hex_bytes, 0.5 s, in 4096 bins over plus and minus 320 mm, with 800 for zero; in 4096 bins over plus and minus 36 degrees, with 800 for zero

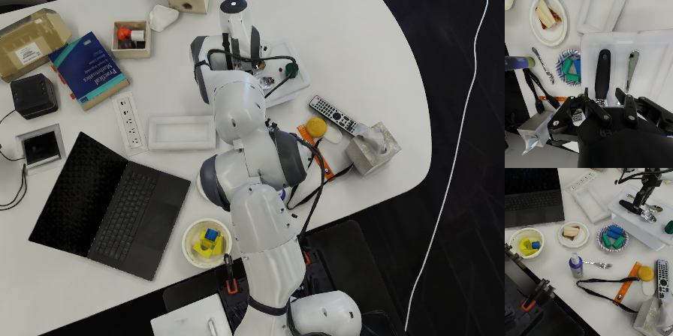R -24 1287 637, 8 98 -18, -38 20 90, 66. Camera 1443, -1 96 27, 100 1 0

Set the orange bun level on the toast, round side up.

5E36137A87237EB5E1000
